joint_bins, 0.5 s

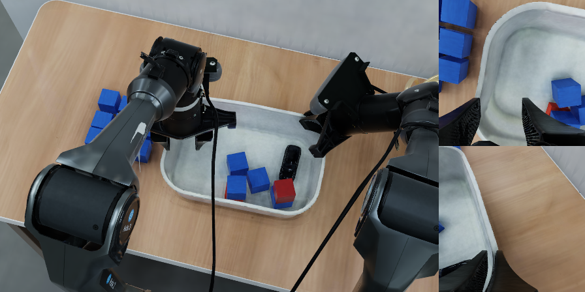R joints -10 111 -68 52 60 -105, 379 -51 68, 15 66 -73, 94 -33 -11, 10. L joints -7 91 -61 2 67 -23, 275 138 92, -2 1 -100, 29 -96 -2, 43. Camera -115 -28 959, 41 11 -90, 26 -97 0

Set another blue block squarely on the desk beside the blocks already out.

128 128 128 128 128 128 13 92 147 113 128 126 72 112
